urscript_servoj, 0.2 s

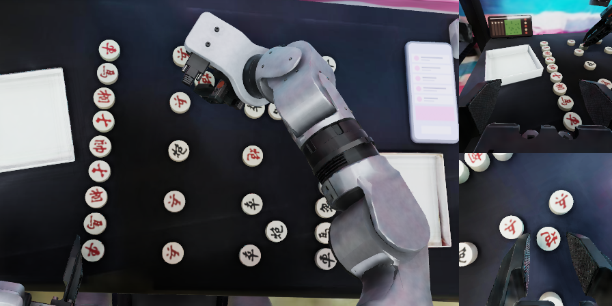R joints -70 -23 54 48 29 33 43, 376 -27 26, 24 51 -83, 89 -45 -2, 36. L joints 53 18 -9 -42 -7 -7 -1, 164 147 92, 95 -12 -29, -13 -99 -1, 82. Camera 142 9 701, 20 -10 -97, 4 -99 11
servoj([-1.2213, -0.4027, 0.9492, 0.8395, 0.5011, 0.5794, 0.7432]) # right
rq_move(145) # right
servoj([0.9256, 0.3216, -0.1527, -0.7284, -0.1258, -0.1162, -0.0222]) # left
rq_move(0) # left

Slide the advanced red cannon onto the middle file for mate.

servoj([-1.2093, -0.3655, 0.9568, 0.9186, 0.4839, 0.5181, 0.7415]) # right
rq_move(144) # right
